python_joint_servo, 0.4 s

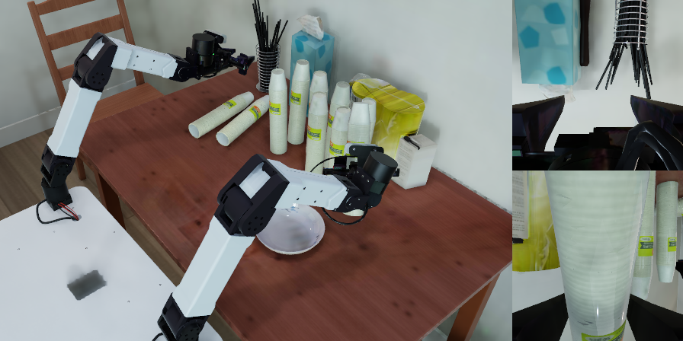R joints -9 121 88 11 -52 -19, 566 -233 207, 65 72 -22, -74 67 0, 47. L joints -4 122 92 21 -12 -4, 638 311 238, 97 17 -16, -17 98 -3, 77. Camera -237 -854 988, 48 60 -64, 78 -62 0
right.servo_j([-0.153, 2.106, 1.542, 0.189, -0.914, -0.332])
right.gripper.move(0.047)
left.servo_j([-0.076, 2.128, 1.610, 0.365, -0.204, -0.073])
left.gripper.move(0.077)

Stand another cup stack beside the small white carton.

right.servo_j([-0.150, 2.305, 1.700, 0.445, -0.879, -0.172])
right.gripper.move(0.028)
left.gripper.move(0.078)
